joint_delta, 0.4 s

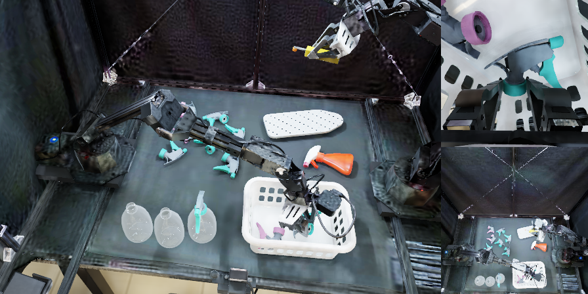R joints -17 -27 5 -1 65 2, 104 -130 408, 23 68 -70, -95 32 0, 19. L joints -12 52 -41 -10 51 18, -177 -173 48, -24 -42 -87, 88 -47 -1, 27. Camera -669 -1 900, 66 9 -75, 13 -99 0

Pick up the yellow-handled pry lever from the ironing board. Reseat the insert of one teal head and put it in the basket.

R500500500500501501481 L497525469501495499473
